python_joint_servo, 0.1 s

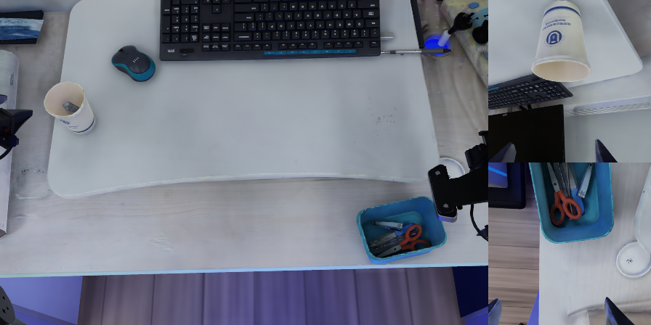R joints -3 82 77 -83 -10 -97, 247 -283 120, -2 17 -99, 100 6 -1, 69. L joints 32 99 97 -58 43 -128, 421 414 177, 62 -39 -68, 52 85 -2, 54. Camera 2 1 864, 41 7 -91, -1 -100 -8
right.servo_j([-0.056, 1.435, 1.344, -1.455, -0.181, -1.689])
right.gripper.move(0.069)
left.servo_j([0.566, 1.735, 1.691, -1.008, 0.744, -2.241])
left.gripper.move(0.054)

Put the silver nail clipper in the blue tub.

right.servo_j([-0.108, 1.436, 1.366, -1.488, -0.180, -1.756])
right.gripper.move(0.070)
left.gripper.move(0.056)
